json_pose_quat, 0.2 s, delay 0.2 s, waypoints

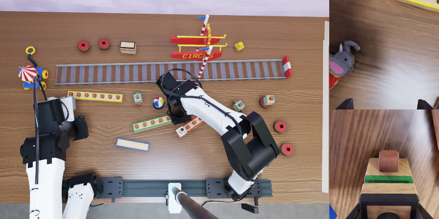R 268 -47 54, 0 1 -100, -96 -27 -1, 31. L 204 290 170, 42 6 -91, 20 -98 2, 47. Camera 40 21 912, 28 -2 -96, 0 -100 2
{"right": {"position": [0.268, -0.047, 0.054], "rotation": [0.007, -0.796, 0.605, 0.003], "gripper": 0.031}, "left": {"position": [0.204, 0.290, 0.170], "rotation": [0.012, -0.972, -0.099, -0.215], "gripper": 0.047}}

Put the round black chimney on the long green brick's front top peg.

{"right": {"position": [0.260, -0.054, 0.038], "rotation": [-0.028, -0.796, 0.604, 0.010], "gripper": 0.000}, "left": {"position": [0.204, 0.289, 0.171], "rotation": [0.012, -0.972, -0.094, -0.215], "gripper": 0.048}}
